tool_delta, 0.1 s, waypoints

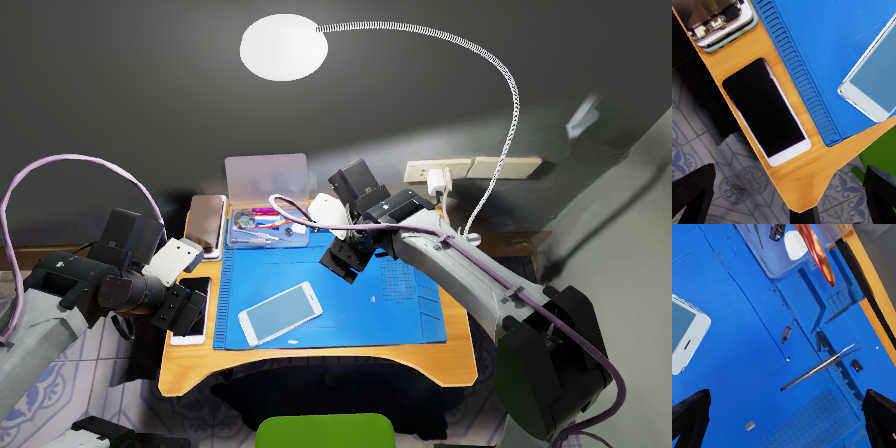R 21 712 342, -25 93 29, 52 -13 85, 89. L -268 693 228, 12 97 23, 89 0 -45, 89. Camera 834, 0 88 47, 100 0 0

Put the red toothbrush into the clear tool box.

R472501471501504533499 L501500500500500501501
